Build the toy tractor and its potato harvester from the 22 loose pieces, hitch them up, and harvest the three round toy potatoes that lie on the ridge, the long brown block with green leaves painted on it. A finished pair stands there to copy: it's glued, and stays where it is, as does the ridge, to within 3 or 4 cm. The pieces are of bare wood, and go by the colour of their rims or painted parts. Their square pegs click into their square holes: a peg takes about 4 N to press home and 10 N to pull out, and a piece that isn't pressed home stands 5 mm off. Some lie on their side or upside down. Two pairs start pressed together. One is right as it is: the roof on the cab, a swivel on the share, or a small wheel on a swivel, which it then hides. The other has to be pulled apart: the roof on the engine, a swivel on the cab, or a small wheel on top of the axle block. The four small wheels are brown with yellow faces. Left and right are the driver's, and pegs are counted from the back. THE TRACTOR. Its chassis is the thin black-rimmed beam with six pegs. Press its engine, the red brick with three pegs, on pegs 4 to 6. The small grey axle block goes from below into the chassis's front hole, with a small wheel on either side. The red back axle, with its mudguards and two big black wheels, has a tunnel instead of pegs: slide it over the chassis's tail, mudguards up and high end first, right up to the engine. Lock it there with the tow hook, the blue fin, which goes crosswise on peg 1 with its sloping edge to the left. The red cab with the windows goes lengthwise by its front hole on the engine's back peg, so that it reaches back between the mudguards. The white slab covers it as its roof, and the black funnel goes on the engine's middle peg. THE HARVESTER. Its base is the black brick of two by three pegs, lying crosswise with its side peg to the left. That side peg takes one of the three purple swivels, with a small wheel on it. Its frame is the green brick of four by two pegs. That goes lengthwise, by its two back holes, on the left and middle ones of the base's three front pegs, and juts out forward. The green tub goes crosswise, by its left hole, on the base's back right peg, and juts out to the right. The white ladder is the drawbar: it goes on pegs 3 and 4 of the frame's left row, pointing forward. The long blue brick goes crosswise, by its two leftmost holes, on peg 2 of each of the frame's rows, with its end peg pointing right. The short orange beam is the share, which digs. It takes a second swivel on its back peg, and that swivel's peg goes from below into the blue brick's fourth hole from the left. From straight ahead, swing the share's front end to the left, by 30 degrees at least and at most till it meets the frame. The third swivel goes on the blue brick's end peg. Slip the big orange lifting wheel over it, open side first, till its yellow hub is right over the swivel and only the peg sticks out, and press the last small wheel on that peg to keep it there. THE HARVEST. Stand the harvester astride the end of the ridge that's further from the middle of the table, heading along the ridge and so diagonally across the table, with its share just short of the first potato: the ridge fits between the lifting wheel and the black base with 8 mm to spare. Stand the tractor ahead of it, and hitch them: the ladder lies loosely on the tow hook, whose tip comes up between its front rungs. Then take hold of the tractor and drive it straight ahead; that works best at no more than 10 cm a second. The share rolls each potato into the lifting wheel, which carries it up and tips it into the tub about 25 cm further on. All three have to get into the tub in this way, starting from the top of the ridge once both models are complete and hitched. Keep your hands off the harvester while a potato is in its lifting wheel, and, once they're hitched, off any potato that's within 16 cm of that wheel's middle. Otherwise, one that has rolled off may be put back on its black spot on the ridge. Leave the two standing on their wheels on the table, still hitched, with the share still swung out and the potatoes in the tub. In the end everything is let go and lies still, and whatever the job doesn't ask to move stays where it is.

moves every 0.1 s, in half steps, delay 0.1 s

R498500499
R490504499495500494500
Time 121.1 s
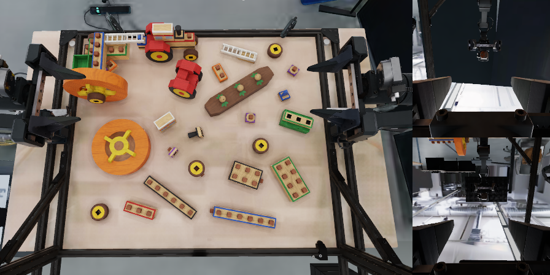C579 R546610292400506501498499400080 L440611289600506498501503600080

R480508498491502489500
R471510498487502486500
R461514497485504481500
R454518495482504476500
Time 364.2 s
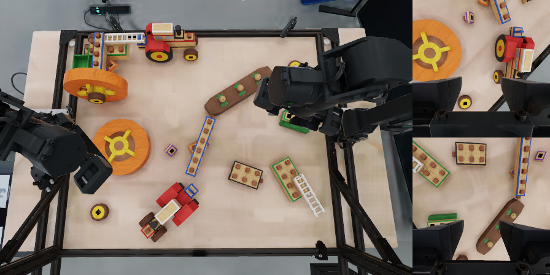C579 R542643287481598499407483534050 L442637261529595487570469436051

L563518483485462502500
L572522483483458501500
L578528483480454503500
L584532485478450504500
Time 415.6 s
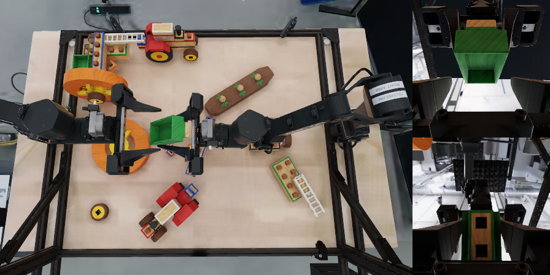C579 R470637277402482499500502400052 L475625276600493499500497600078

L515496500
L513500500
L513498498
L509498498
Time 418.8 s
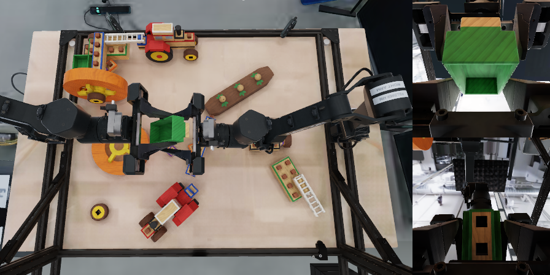C579 R472637277402482499500502400066 L483624276600493499501496600052

R530508498
R527506500
R527504500
R529502500
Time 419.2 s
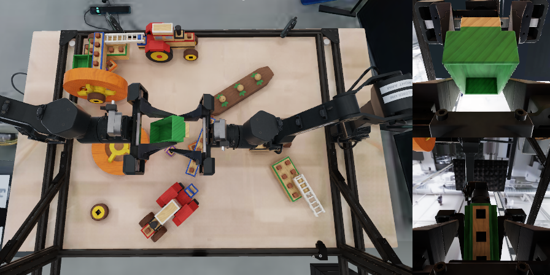C579 R477638276402482499500502400066 L483624276600493499501496600052

R530500498
R530498498
R531500501
R530500503
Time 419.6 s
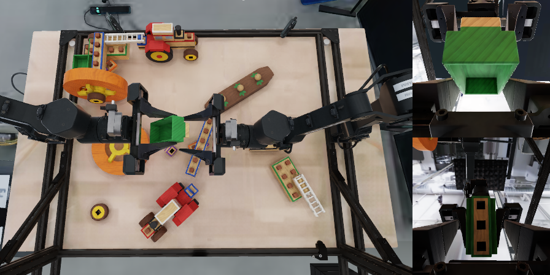C579 R483638276402482499500502400066 L483624276600493499501496600052

R521500500
R529466500
R542434500
R545428503
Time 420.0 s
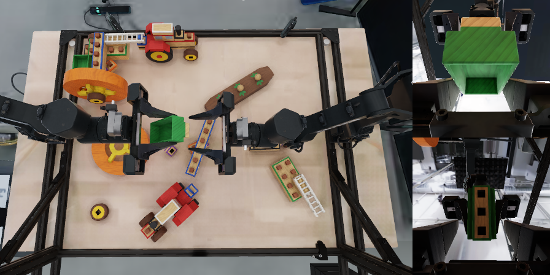C579 R489633276402481499500502400066 L483624276600493499501496600052

R539438503
R520468502
R506488500
hold
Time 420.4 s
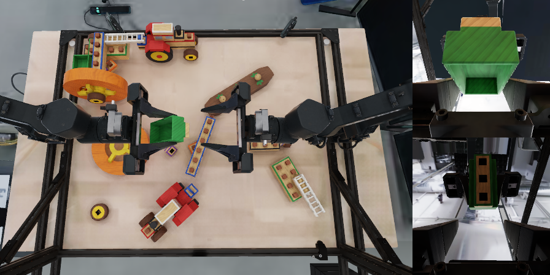C579 R495623277402481499500502400066 L483624276600493499501496600052

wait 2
R504498499
R515486500
R530472503
R546462505
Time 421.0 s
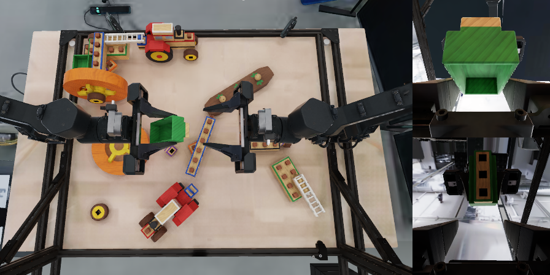C579 R497620277402481499500502400066 L483624276600493499501496600052

R560456507
R572454509
R582456512
R588464513
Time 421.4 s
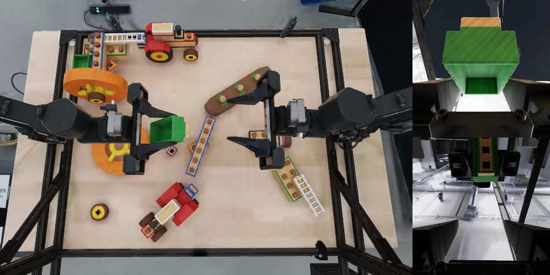C579 R509611278402481499500502400066 L483624276600493499501496600052

R591470516
R591480518
R584488518499500498500
R577496516
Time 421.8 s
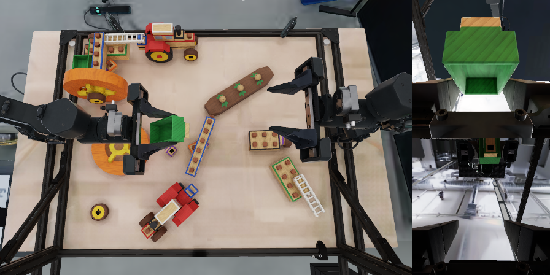C579 R527605282402481499500502400066 L483624276600493499501496600052

R564500515
R547504512
R529504508
R512502503
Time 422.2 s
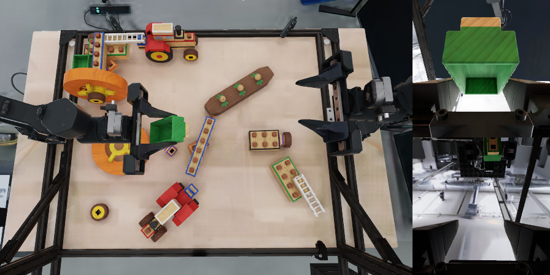C579 R539605284402481499500501400066 L483624276600493499501496600052

hold
hold
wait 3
L506500500
L521506500501500504490
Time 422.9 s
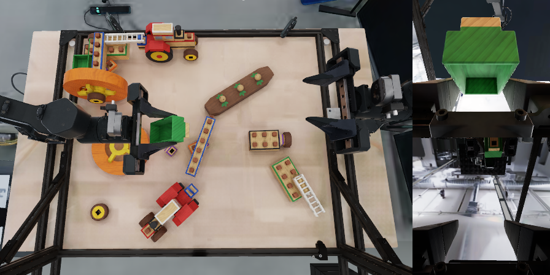C579 R541603285402479500500501400066 L483624276600493499501496600052

L542514500502500513490
L561522499503500520490
L577534500501500523490
L591544502500500527490
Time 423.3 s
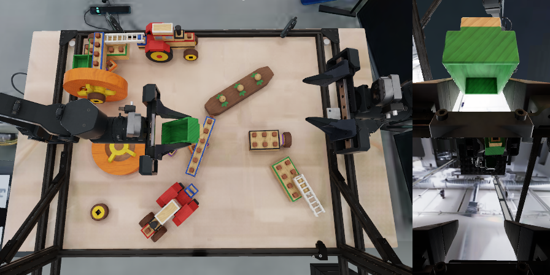C579 R541604285402479499500501400066 L492628276600503499501495600052

L600556506502498530490
L603570511501498534490
L604586516500498535490
L599592519498498535490
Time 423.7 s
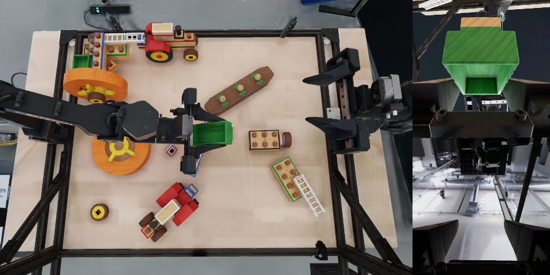C579 R541604285402480500500501400066 L512641277597525500501495600052

L591602523498498535490
L580606526496498534490
L569604529497498532490
L555602526495498530490
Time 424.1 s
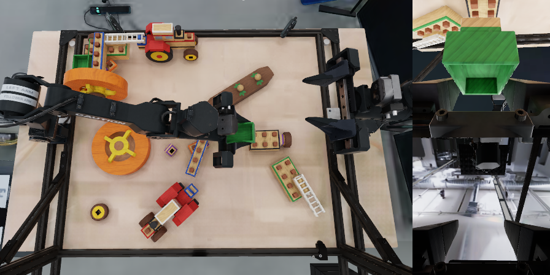C579 R541604285402480500500501400066 L528662282588548501501497600052

L543592523495496526490
L532576520496496522490
L520556516497498516490
L510534509497500510490
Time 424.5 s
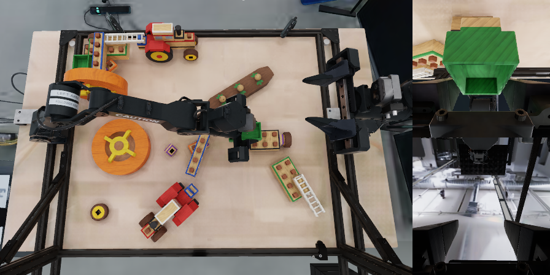C579 R541604285402480500500501400066 L536680287578563502498499600052

L503514503
hold
hold
hold
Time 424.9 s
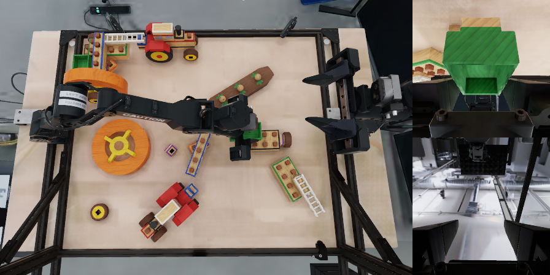C579 R541604285402480500500501400066 L537683288576565501499500600052

hold
L502504499
L502506499
L502510501
L500512500498498499490
L500510500
L501510498
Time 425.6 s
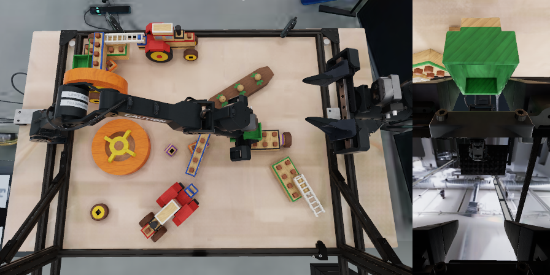C579 R541604285402480500500501400066 L537685287576565501498501600052

L501512498
L500510500
L499510502
L498508499501500502490
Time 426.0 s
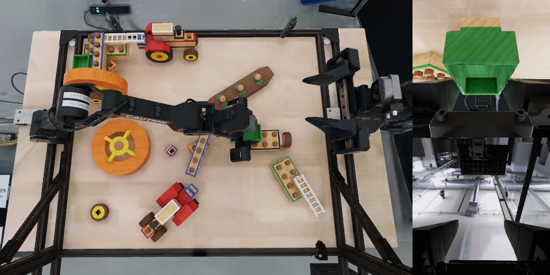C579 R541604285402480500500501400066 L537686287577564501498502600052

L498508499
L499506502
L498508501
L498506501
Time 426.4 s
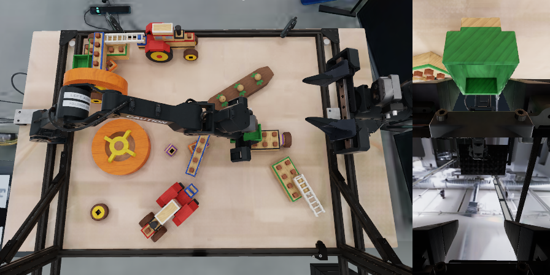C579 R541604285402480500500501400066 L537686287576564501498501600052

L498506501
L498508501
L498506499
L498504499
L498504499
hold
L500492500
L500482500504500499490
L502490501
L504500499
